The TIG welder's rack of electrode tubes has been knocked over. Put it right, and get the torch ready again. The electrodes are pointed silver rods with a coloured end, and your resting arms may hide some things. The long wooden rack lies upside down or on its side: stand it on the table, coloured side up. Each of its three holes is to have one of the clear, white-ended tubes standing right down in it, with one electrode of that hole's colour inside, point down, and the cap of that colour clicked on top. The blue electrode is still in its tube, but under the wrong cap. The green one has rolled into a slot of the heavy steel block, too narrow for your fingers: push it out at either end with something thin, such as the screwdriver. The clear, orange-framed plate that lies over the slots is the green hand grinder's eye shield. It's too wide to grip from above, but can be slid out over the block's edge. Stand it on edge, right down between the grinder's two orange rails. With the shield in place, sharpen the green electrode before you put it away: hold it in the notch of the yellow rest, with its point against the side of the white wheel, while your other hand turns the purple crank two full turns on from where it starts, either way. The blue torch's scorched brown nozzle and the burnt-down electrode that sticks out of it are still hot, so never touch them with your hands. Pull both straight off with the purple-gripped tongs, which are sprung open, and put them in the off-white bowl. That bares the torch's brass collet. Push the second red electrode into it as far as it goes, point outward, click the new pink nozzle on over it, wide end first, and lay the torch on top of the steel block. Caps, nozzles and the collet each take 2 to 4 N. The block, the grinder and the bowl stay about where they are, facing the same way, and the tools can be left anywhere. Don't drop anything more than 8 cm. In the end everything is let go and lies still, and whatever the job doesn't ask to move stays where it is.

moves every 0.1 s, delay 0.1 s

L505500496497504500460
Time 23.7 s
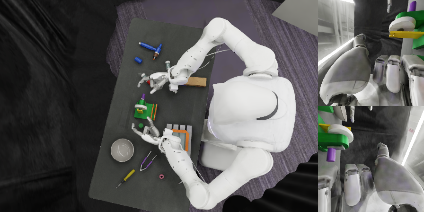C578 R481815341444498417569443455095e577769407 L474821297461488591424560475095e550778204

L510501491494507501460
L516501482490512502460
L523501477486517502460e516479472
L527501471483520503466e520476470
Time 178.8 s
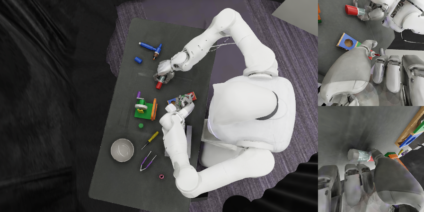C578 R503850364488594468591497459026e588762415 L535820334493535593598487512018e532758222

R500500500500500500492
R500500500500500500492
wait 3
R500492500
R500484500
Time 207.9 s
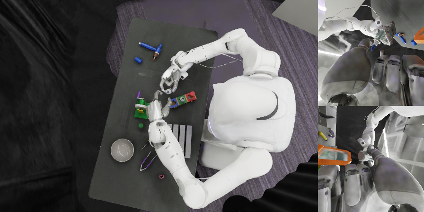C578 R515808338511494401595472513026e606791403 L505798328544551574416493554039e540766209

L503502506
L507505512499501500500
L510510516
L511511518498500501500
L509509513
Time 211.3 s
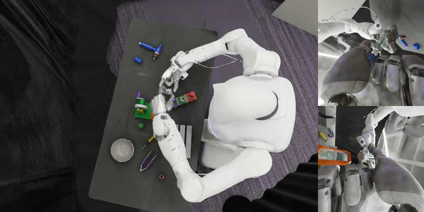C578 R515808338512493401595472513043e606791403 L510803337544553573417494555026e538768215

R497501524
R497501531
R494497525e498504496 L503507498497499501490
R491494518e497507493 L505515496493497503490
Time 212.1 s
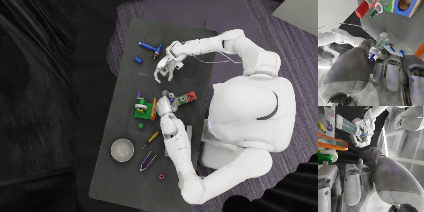C578 R507804352511493401595472513043e602791403 L515814334533569564413497549026e539767212

R477477496e482503492 L510532493487494506490
R482481497e485503492 L506527497493497503490
R487487498 L503521499497499501490
R491491499 L501513501
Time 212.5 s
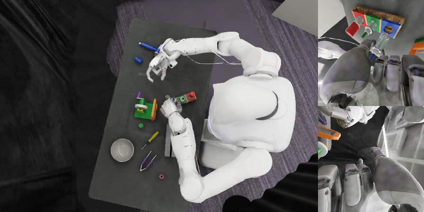C578 R497793350511493401595472513043e594791400 L519830330520584550409497541026e538769214

R496496499 L501506501
hold
hold
hold
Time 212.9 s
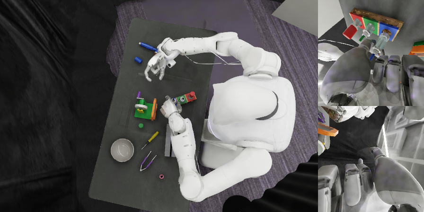C578 R495792350511493401595472513043e593791400 L519832330520584550409497541026e538770215

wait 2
L501504499
L501507498499500499490
L501507499
L501506500
L500509500
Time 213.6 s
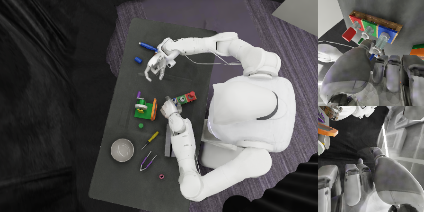C578 R495792350511493401595472513043e593791399 L519835330521584549409498541026e538771215

L500513500
L501513500
L501511500
L500506500
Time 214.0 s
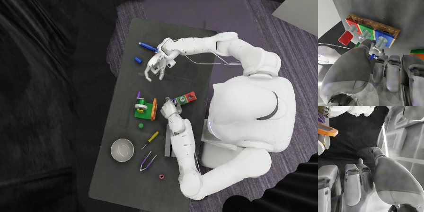C578 R495792350511493401595472513043e593791399 L519840330521584549409499541026e539773216

hold
hold
hold
L500500500500500500516
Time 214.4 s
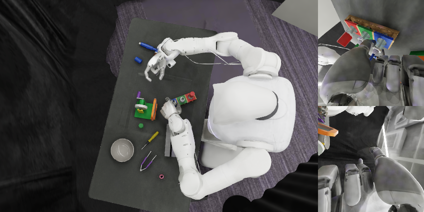C578 R495792350511493401595472513043e593791399 L519841330521584549409499541026e539773217

L500500500500500500516
L500500500500500500507
hold
hold
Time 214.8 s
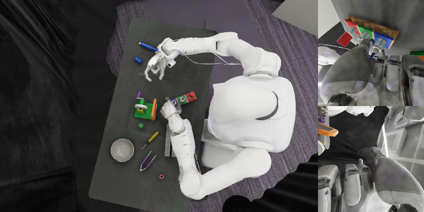C578 R495792350511493401595472513043e593791399 L519841330521584549409499541035e539773217

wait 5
L500491500500500500505
L500483500500500500505
L496470498
L494459496
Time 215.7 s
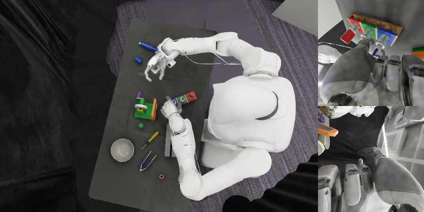C578 R495792350511493401595472513043e593791399 L520837330521584550409498542038e538772216

L485452490500497500500
L479448486500496500500
L475448483500496501500
L473450481499496501500
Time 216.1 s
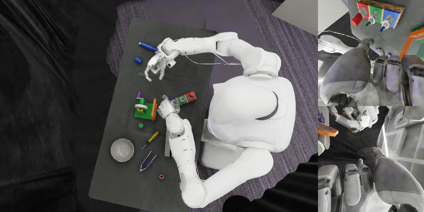C578 R495792350511493401595472513043e593791399 L515817327520584550408499539039e539763210

L465462475499494500500e505475485
L457473470500493500500e507479486
L454488468500493500500
L453500467500492501500
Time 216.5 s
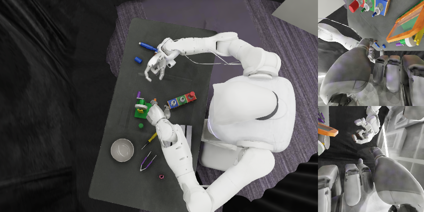C578 R495792350511493401595472513043e593791399 L497799315515584551405498530039e541753203

L457518469499493500500
L461531472499494500500
L471543479500495500500
L477550484500496500500
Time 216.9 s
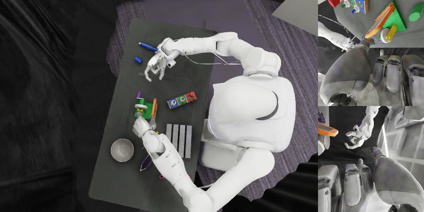C578 R495792350511493401595472513043e593791399 L478809301509585552402498520039e542755202

L483548487
L486543490500498500500
L491536494
L495530497
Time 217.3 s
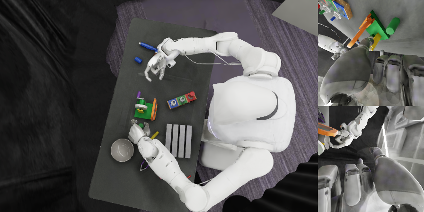C578 R495792350511493401595472513043e593791399 L470828296506585553401498516039e541762206

L498520498
L501513500
L500507500
hold
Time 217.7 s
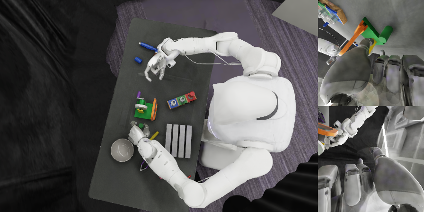C578 R495792350511493401595472513043e593791399 L470836295506585553401498516039e540765209

hold
hold
L500506500
L501513499
L502519499500501500500
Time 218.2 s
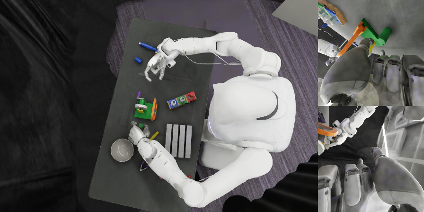C578 R495792350511493401595472513043e593791399 L469839295506585553401498516039e540766210

L501522499
L501517500
L501511500
L500505500
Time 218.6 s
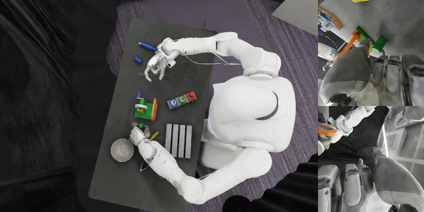C578 R495792350511493401595472513043e593791399 L470846295507585552401498517039e540770212

hold
hold
hold
L500500500500501500492
L500500500500501500492
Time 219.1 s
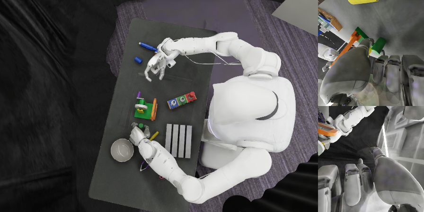C578 R495792350511493401595472513043e593791399 L470847295507585553401498517038e540770213

L500500500500500499484
L500500500500500499484
L500500500500500500486
L500500500500500500492
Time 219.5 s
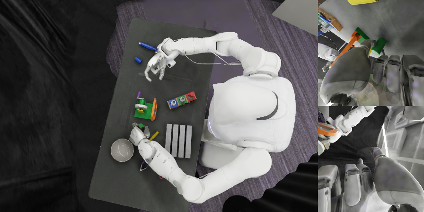C578 R495792350511493401595472513044e593791399 L470847295508585552402498517025e539770213

L500500500500500500492
L500500500500500500492
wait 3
L500491500
L500482500
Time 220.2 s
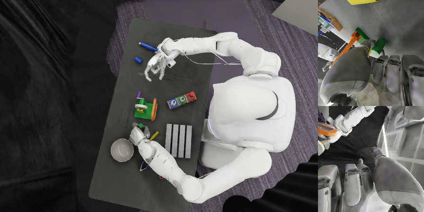C578 R495792350511493401595472513044e593791399 L470847295508585553402498518025e540770212

L501469501
L506459503500501500490
L509450505500502500490
L512445507499502500490
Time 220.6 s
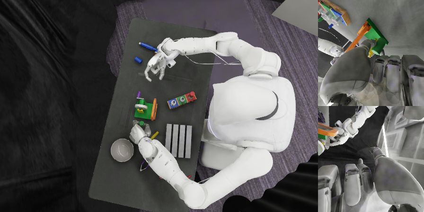C578 R495792350511493401595472513044e593791399 L473832297509585552402498520025e541763207

L514443508500502501490
L514444508500503500490
L514445508500503500490
L516444510500503501490
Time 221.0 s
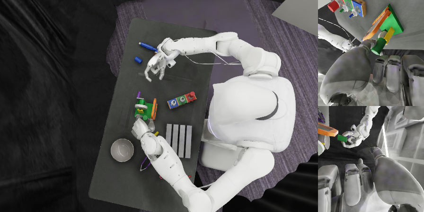C578 R495792350511493401595472513044e593791399 L479807301511585552403498524025e543754201

L524450514500505500490
L531456519500506500490
L539471525500508500490
L545483529500509500490
